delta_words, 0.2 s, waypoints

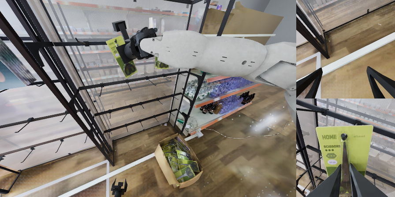R -127 61 472, -59 23 77, 73 -24 63, 18. L -278 1110 196, -13 37 92, 96 28 2, 89. Base. Head -9 35. Camera 1257, -1 58 82, 100 1 0

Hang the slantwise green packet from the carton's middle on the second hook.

R left 2 down 5 away 8 tipaway 0 close 18 L right 0 close 1 B500500500
